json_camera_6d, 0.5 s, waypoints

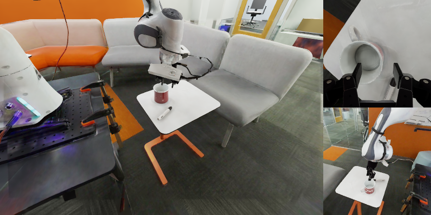R 32 -127 709, -1 53 85, 94 30 -18, 56. Camera 503, -1 -74 -67
{"arm": {"position": [0.032, -0.127, 0.709], "rotation": [0.350, -0.791, 0.503, 0.937, 0.301, -0.179], "gripper": 0.056}}

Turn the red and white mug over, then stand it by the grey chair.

{"arm": {"position": [0.038, -0.093, 0.745], "rotation": [0.342, -0.800, 0.492, 0.940, 0.292, -0.179], "gripper": 0.056}}
